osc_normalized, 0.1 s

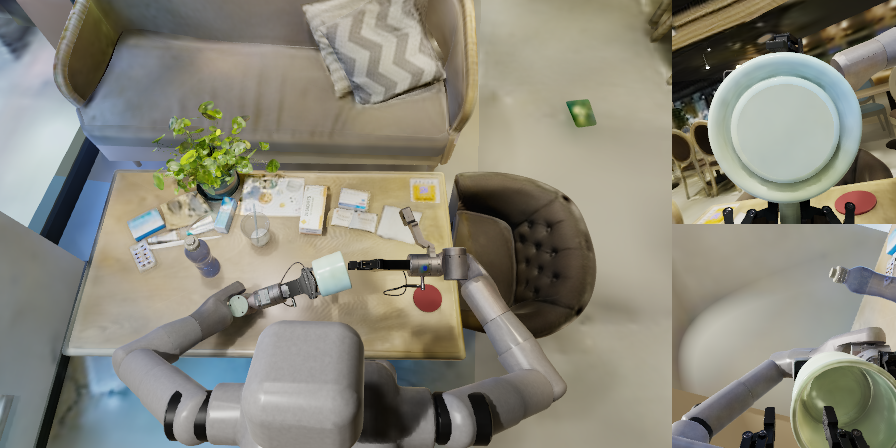R 344 -63 292, -3 100 7, 25 8 -96, 39. L 348 10 185, 23 -93 27, -91 -31 -26, 16. Camera -7 -39 1275, 43 2 -90, 1 -100 -2

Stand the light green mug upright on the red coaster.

[-0.016, 0.051, -0.002, 0.005, 0.006, -0.007, 0.05, 0.000, 0.000, 0.000, 0.000, 0.000, 0.000, 1.00]
